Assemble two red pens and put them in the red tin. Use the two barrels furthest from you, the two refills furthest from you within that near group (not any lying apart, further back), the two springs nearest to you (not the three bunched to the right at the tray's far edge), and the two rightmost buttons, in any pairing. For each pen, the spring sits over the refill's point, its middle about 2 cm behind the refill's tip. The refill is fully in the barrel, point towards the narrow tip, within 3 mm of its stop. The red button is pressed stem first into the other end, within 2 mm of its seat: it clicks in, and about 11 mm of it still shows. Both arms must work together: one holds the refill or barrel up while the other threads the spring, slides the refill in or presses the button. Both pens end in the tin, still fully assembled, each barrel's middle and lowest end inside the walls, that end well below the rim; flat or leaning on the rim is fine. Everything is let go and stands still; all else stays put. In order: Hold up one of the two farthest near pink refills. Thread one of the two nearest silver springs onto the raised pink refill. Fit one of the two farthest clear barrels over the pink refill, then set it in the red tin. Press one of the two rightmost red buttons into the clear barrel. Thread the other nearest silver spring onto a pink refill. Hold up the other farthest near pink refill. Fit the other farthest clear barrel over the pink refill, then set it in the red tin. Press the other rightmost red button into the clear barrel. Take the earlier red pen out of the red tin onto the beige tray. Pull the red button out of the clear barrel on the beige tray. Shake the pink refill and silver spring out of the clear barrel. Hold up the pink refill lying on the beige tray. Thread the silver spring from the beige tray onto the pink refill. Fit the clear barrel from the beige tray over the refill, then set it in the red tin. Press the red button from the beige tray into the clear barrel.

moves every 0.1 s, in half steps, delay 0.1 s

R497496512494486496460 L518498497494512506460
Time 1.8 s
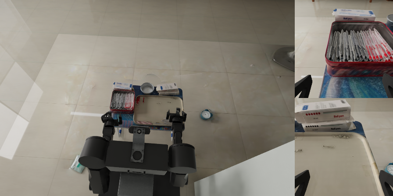C558 R554793404507539592600500493099e559787285 L436788396504533594600498497099e418785276

R492490527489470491460 L532496496489524513460
R507476540491466485460 L538484500491532517460
R509474546491466485466 L534478502491532517466
R501484542487466487481 L538476505493530514482
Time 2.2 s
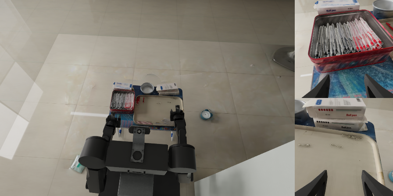C558 R551791409488547588598494517036e569784292 L444790393518545587597506477035e413784279

R502490538485466487494 L540476505493530514495
R507488540487466487500 L540480501491532515500
R509488542489468485500 L536478504493532514500
R509494542487468485500 L538480504493530514500
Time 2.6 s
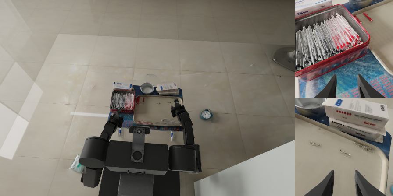C558 R549788415470556577590489543029e581778305 L453788392532555577588512454029e405783288

R507498540485468487500 L542482503491530517500
R513502539485468487500 L544482503491532515500
R512506537485468487500 L540484505493532514500
R514512535485470487500 L534492506491530515500
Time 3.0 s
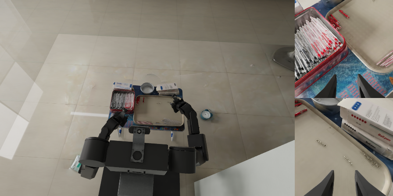C558 R547788421456566561574487567029e589769319 L462786391542565563573517434029e400782300

R514514533483470487500 L536500506489530515500
R516518531483470487500 L531508508487528517500
R518518531485472487500 L531510508487528517500
R518522529483472487500 L529514510487530517500
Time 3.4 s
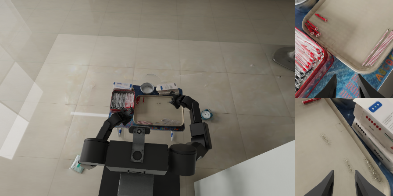C558 R545790425449575542552488584029e592758335 L471787390547575547555517418029e399779314

R518526527483470487500 L527516510487530517500
R514528531483472487500 L521520515487528517500
R504530530481472489500 L521522513487528517500e482458585
R492530529481470489500 L519528513487528517500e482452589
